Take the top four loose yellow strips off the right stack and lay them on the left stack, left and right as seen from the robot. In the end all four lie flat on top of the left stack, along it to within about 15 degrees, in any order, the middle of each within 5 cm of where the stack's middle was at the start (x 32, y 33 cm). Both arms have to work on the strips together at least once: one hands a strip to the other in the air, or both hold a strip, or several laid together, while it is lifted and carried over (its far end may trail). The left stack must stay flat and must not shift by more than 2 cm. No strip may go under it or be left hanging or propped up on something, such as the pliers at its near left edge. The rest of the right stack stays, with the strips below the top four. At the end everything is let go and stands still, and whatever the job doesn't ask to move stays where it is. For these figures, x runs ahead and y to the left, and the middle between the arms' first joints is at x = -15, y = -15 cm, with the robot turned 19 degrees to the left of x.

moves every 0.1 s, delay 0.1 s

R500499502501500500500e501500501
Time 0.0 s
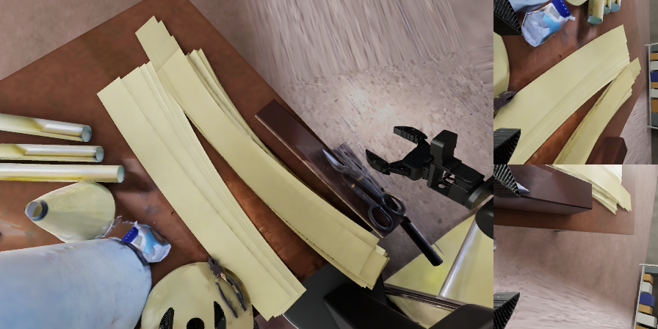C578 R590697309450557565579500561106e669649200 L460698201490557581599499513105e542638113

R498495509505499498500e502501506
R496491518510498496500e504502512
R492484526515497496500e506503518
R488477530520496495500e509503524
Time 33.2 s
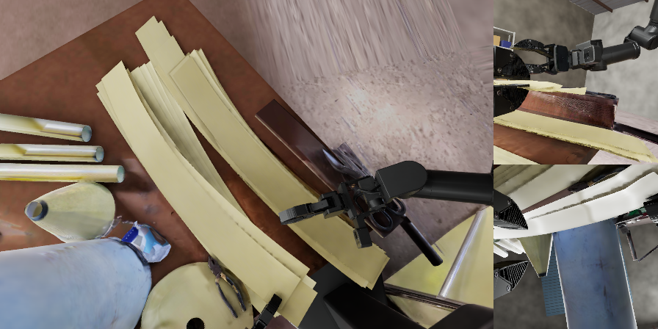C578 R521694251404510475486402516038e656649259 L517709198559503581509599490005e502632121

R531486509499500500529 L504534498499500509518
R522490506500500500522 L503522499499500506514
R520489505500500500526 L504517500496500508521
R523484506500500501520 L504520500493501513517
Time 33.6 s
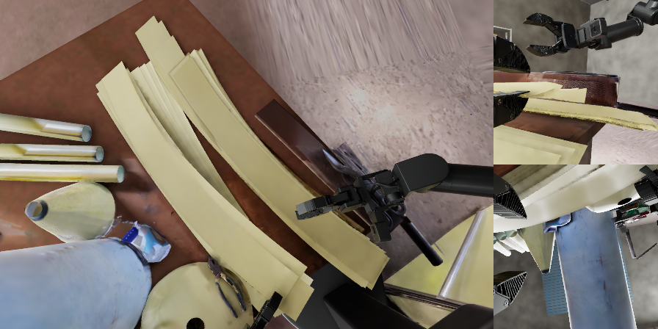C578 R530689254404510475486402516069e665644261 L518720198558513580496599487026e504635122

R523485509500500500527 L505517501490501513525
R516487506500500500519e516486507 L505514502487500512517
R512488504500500500520 L505511503486500511523
R511489504500500500513 L506510503486500510516
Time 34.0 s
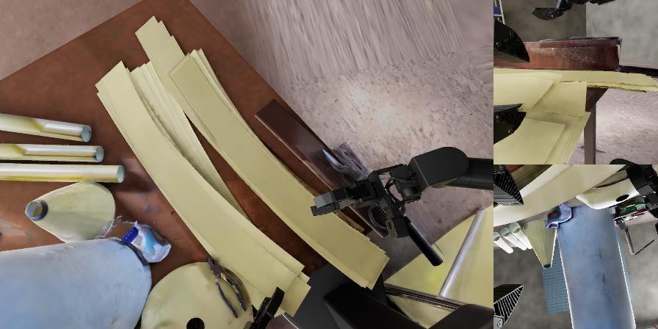C578 R537684257404510475486402516097e672640263 L519727199553538576478592469054e506631117

R508492502500500500508 L506510504485501510523
R505496501 L507510504485501510517
R502499500 L507510505486500510522
L507511506486500509515
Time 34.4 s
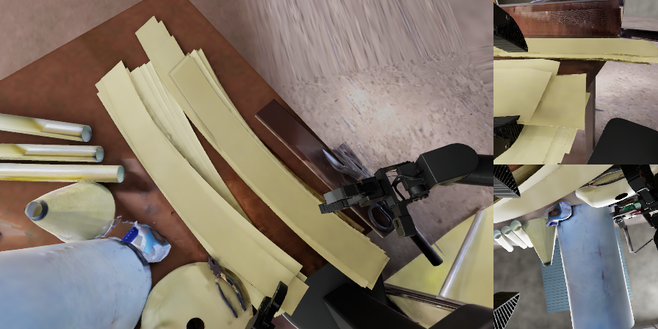C578 R539681258404510475486402516105e674637264 L521732201545562564464578450079e507628113

L508510506486500509519
L507509507485500510513
L507508507486500510514
L507508508486501510509
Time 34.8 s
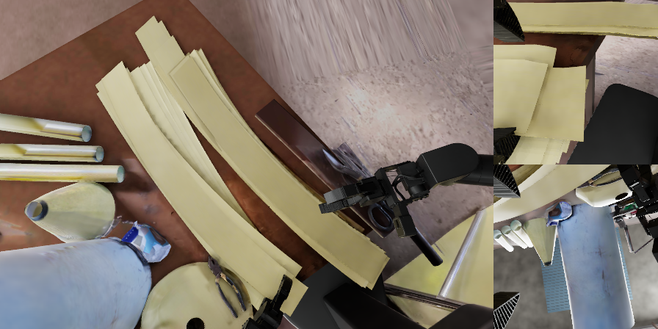C578 R539681258404510475486402516105e674637264 L522736202536579550455562436096e510630113

L506509505486500510506
L505508504486500510500
L503509501486500510500e505515512
L502508501486501509500e504516514
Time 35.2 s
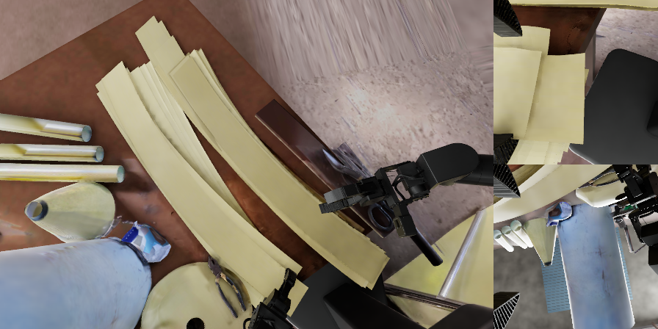C578 R539681258404510475486402516105e675637264 L523741203520594529446535424103e513635117

L502505501492501505500
L502503502495500504500
L499506495492500505500
L501506496492500505500
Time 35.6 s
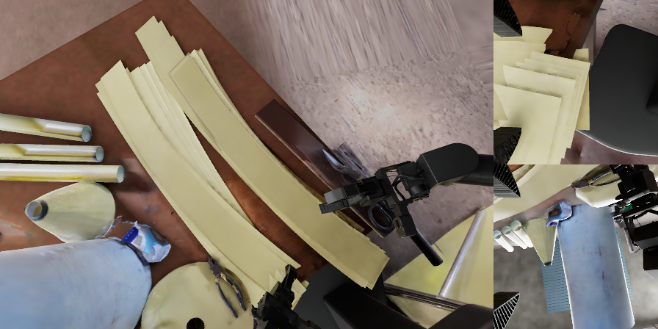C578 R539681258404510475486402516105e675637264 L522743202512598517443521421103e515639120

L501505497495500503500
L501504495496500502500
L498504493496500502500
L499504493496500502500
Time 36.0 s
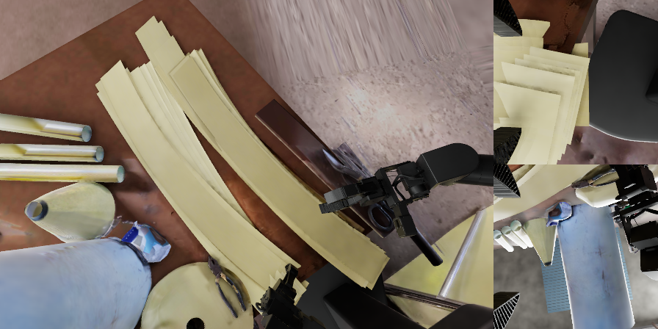C578 R539681258404510475486402516105e675637264 L521743201508599512442515420103e516641122

L500503495497500501500
L501502497
L501502497
L501503496
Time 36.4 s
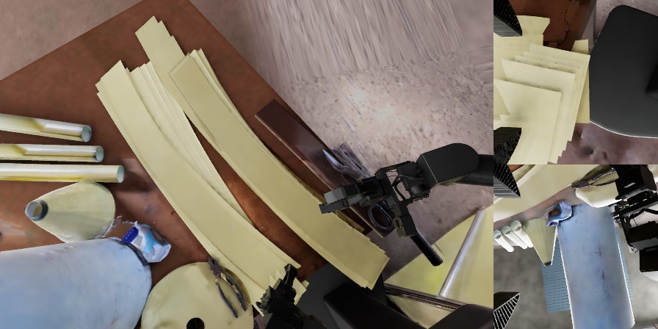C578 R539681258404510475486402516105e675637264 L521743201507599511442513419103e516642122

L501503496
L501503496
L501502498
L501501499
hold
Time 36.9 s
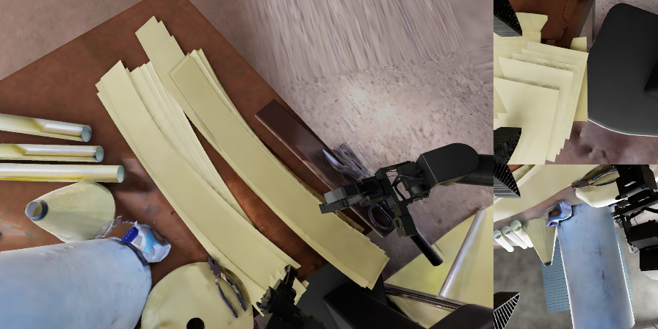C578 R539681258404510475486402516105e675637264 L521744200507599510442512419103e516641122

hold
L498493497
L496485495
L490468491503500499500
L487456487505500498500
L482449483505500498500
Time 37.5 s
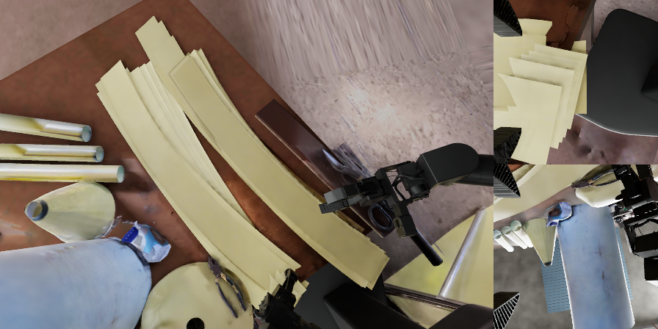C578 R539681258404510475486402516105e675637264 L519735198509599512443515419103e514636117

L483447483505500497500
L484457486504501498500
L488468489503501499500
L494483494
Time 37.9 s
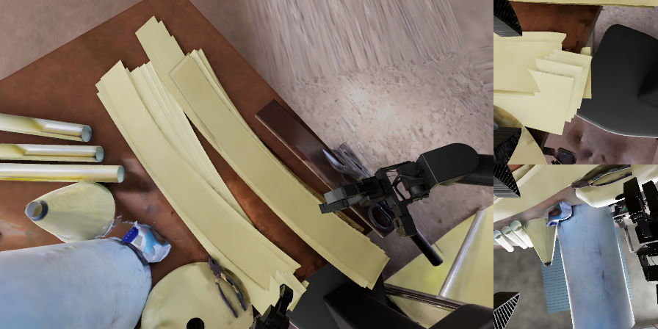C578 R539681258404510475486402516105e675637264 L513716192514597519443524421103e509621108

L497494498
hold
hold
hold
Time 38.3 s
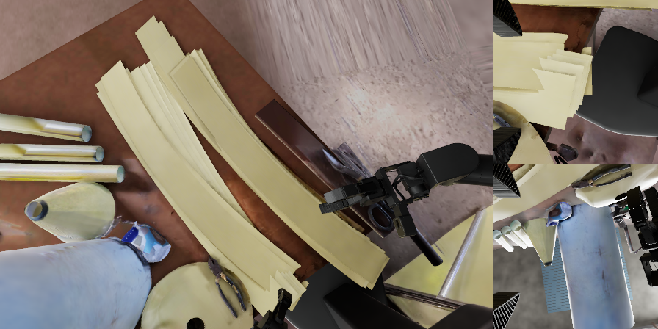C578 R539681258404510475486402516105e675637264 L513714191514597519443523421103e509619106

hold
hold
hold
hold
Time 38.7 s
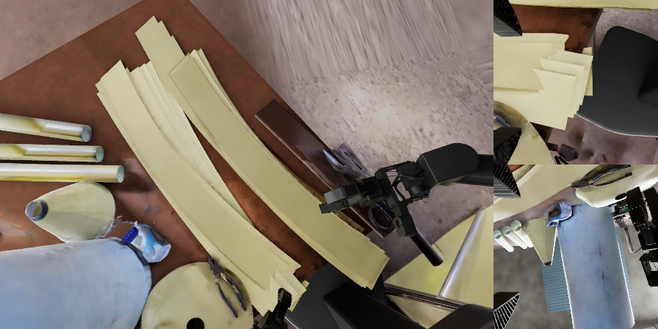C578 R539681258404510475486402516105e675637264 L513714191514597519443524421103e509618106

hold
hold
hold
hold
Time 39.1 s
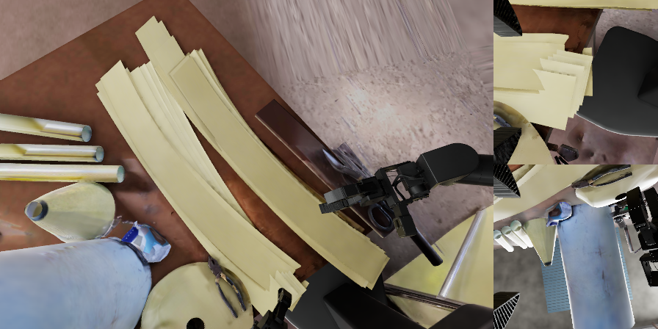C578 R539681258404510475486402516105e675637264 L513714191514597519443524421103e509618106

hold
hold
hold
hold
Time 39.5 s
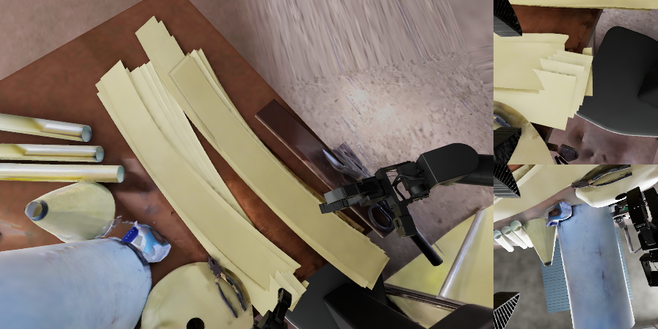C578 R539681258404510475486402516105e675637264 L513714191514597519443524421103e509618106

done
